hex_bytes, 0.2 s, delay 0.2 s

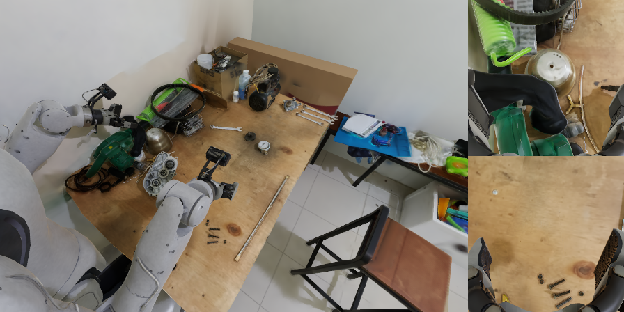R -44 584 331, 28 72 64, 90 3 -44, 112. L -444 548 623, 57 56 59, 73 -1 -69, 121. Camera 770, 0 79 61, 100 0 0

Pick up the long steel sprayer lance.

7A290F7E77E068E83540B800800800800800800000
